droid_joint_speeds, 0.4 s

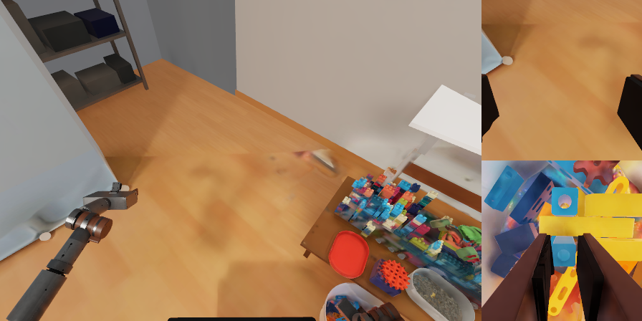R joints -111 87 96 -60 -13 32 73, 282 -437 145, 16 -21 -97, -81 -59 -1, 15. L joints -81 -91 91 -101 15 45 -20, 661 458 488, 74 2 -67, 1 -100 -1, 72. Torso joints 310. Base. Camera 155 -1 1254, 66 0 -75, 0 -100 0

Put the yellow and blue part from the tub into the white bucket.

[0.00, 0.00, 0.00, 0.01, 0.00, -0.01, 0.00, 0.53, 0.00, 0.00, 0.00, 0.00, 0.00, 0.00, 0.00, 0.00, 0.000, 0.000, 0.000, 0.000]
